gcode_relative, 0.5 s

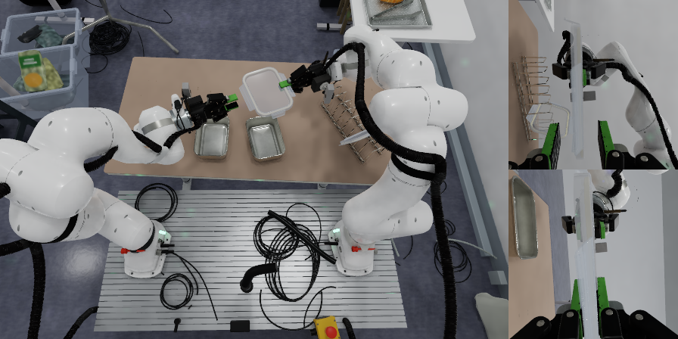R 491 -123 213, -38 93 0, 1 0 100, 14. L 420 55 215, 39 -92 0, 0 0 100, 40. Camera -206 -5 1080, 39 -1 -92, -1 -100 1

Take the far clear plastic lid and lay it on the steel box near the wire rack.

T1 G91 G1 X0.6 Y0.1 Z0.4 A-0.2 B-0.2 C0.2 S0.3
T2 G91 G1 X1.6 Y-4.8 Z-0.1 A0.0 B0.0 C0.0 S39.9
